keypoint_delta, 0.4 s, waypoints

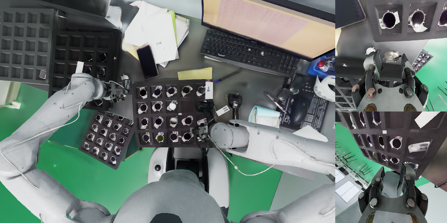R -9 879 -86, -50 86 0, 86 50 2, 43. L -371 921 84, 27 96 0, 1 0 -100, 50. Camera 991, -15 99 -1, 99 15 0

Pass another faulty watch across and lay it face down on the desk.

R494509473549538499552509500 L514539510435509506436509493
